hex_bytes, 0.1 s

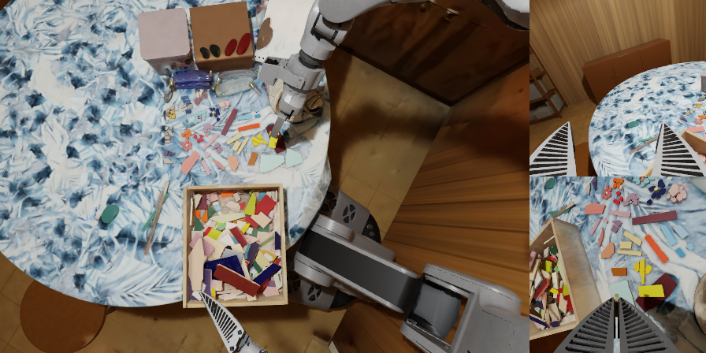R 29 823 226, -29 84 -46, 31 54 78, 4. L -148 561 -208, -83 37 42, 53 30 79, 119. Camera 954, 0 99 12, 100 0 0

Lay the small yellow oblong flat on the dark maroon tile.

7F58777B482E8378C9FFF800800800800800800024
